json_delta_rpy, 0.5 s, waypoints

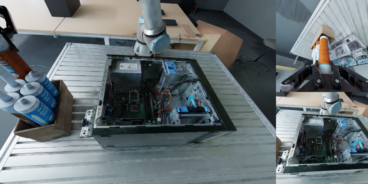R 468 -444 292, 53 51 -67, -69 72 0, 48. Camera 737 -123 486, -60 11 -80, 5 99 10

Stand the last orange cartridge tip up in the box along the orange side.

{"arm": {"position": {"x": 1.4, "y": 1.1, "z": -71.3}, "rotation": {"roll": 0.0, "pitch": 0.0, "yaw": 0.1}, "grip": 0.42}}
